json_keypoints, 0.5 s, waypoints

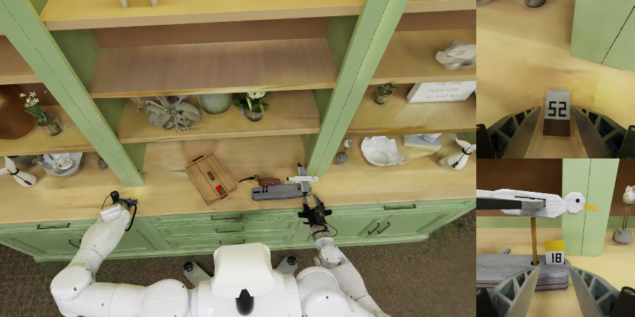R 449 -336 55, 98 1 -18, 1 -100 0, 38. L 508 546 16, 59 26 -77, 34 -94 -6, 38. Camera -85 4 1265, 54 -2 -84, -7 -100 -2
{"right": {"points": [330.6, -337.5, 77.1, 448.3, -306.7, 55.6, 449.0, -365.2, 55.4]}, "left": {"points": [437.7, 515.1, 108.2, 518.2, 518.9, 14.6, 498.3, 573.5, 17.9]}}

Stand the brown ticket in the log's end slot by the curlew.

{"right": {"points": [330.7, -337.3, 77.3, 448.4, -306.6, 55.8, 449.1, -365.2, 55.6]}, "left": {"points": [438.8, 515.1, 99.6, 519.2, 518.3, 5.8, 499.2, 573.8, 9.2]}}
